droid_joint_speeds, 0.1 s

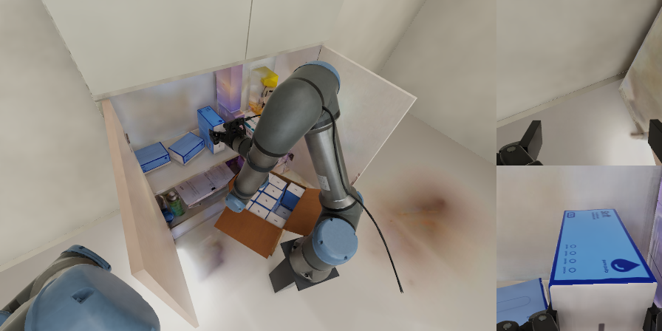R joints -50 -127 -134 61 71 6, 593 -176 576, 89 32 -32, 34 -94 0, 60. L joints -46 -53 -110 -85 70 41, 374 441 869, 48 -1 -88, -2 -100 -1, 88. Camera -95 -18 1222, 56 -28 -78, -30 -95 13

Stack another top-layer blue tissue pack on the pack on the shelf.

[0.00, -0.01, 0.00, 0.01, 0.00, 0.00, 0.71, 0.00, 0.00, 0.00, 0.00, 0.00, 0.00, 0.00]
